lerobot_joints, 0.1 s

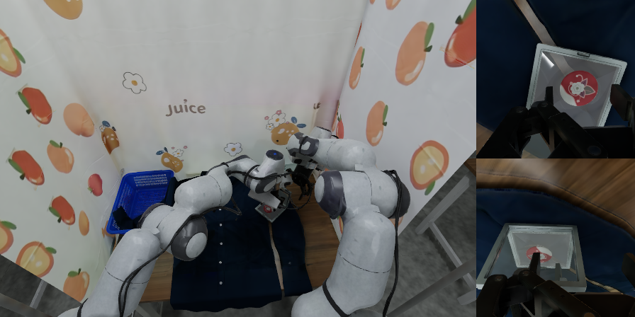R joints -20 34 12 -97 12 110 -148, 580 -332 90, -28 36 -89, -75 -66 -3, 87. L joints -32 58 -18 -64 18 118 -17, 555 -219 45, -2 2 -100, 58 81 0, 64. Camera -118 -60 1069, 70 -3 -71, -7 -100 -3
{"right_j1.pos": -20.1, "right_j2.pos": 34.4, "right_j3.pos": 12.4, "right_j4.pos": -97.1, "right_j5.pos": 11.8, "right_j6.pos": 109.7, "right_j7.pos": -147.5, "right_grip.pos": 99, "left_j1.pos": -31.8, "left_j2.pos": 58.1, "left_j3.pos": -18.3, "left_j4.pos": -63.6, "left_j5.pos": 17.9, "left_j6.pos": 118.0, "left_j7.pos": -16.7, "left_grip.pos": 72}

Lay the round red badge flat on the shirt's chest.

{"right_j1.pos": -21.3, "right_j2.pos": 34.4, "right_j3.pos": 13.7, "right_j4.pos": -97.4, "right_j5.pos": 11.0, "right_j6.pos": 109.9, "right_j7.pos": -147.1, "right_grip.pos": 100, "left_j1.pos": -32.1, "left_j2.pos": 59.5, "left_j3.pos": -18.0, "left_j4.pos": -63.3, "left_j5.pos": 18.2, "left_j6.pos": 120.3, "left_j7.pos": -17.0, "left_grip.pos": 72}
